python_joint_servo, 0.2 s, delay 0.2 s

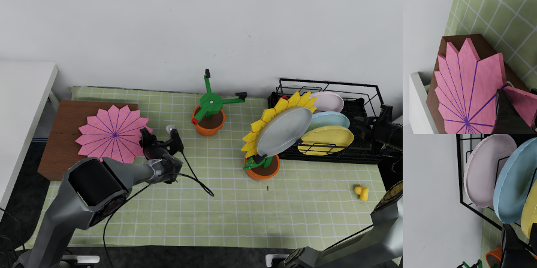R joints -49 108 -78 56 54 6, 398 -532 261, 73 18 -66, -67 2 -74, 17. L joints -47 128 -67 74 52 -51, 395 117 101, 65 42 -63, -54 -34 -77, 23. Camera 5 -2 893, 47 -7 -88, -1 -100 8
right.servo_j([-0.847, 1.884, -1.367, 0.979, 0.947, 0.112])
right.gripper.move(0.017)
left.servo_j([-0.820, 2.226, -1.169, 1.291, 0.900, -0.883])
left.gripper.move(0.023)

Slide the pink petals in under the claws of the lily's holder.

right.gripper.move(0.018)
left.servo_j([-0.792, 2.089, -1.204, 1.179, 0.938, -0.662])
left.gripper.move(0.004)
